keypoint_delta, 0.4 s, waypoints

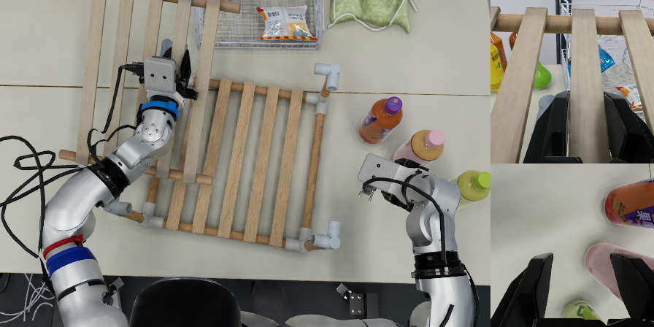R 268 830 201, -9 91 41, 37 -35 86, 46. L -120 754 413, 18 13 98, 98 -2 -18, 24. Camera 947, 0 96 26, 100 0 0

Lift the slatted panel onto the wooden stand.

R515539446406441553430453532 L591493471498497498530496496
